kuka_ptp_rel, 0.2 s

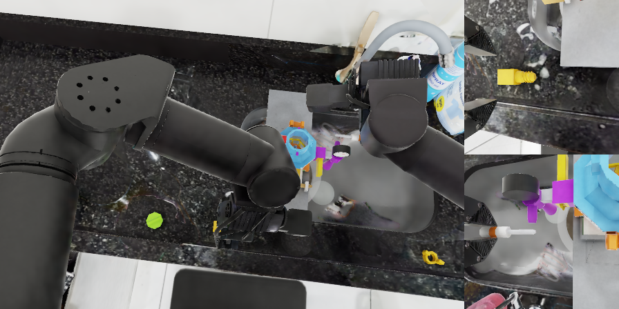R joints -60 -35 75 -94 45 55 102, 474 -222 148, -2 -25 -97, 100 0 -2, 13. L joints -88 9 -118 -102 119 74 41, 246 83 77, 0 26 -96, -100 -4 -1, 58. Camera 160 48 884, 31 4 -95, 12 -99 0

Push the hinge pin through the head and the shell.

R: PTP_REL {A1 -3.94, A2 2.74, A3 4.43, A4 0.55, A5 -1.73, A6 3.71, A7 0.73}
R: GRIP(0.0)
L: PTP_REL {A1 0.00, A2 -0.09, A3 0.02, A4 0.13, A5 -0.21, A6 0.01, A7 -0.11}
L: GRIP(58.6)
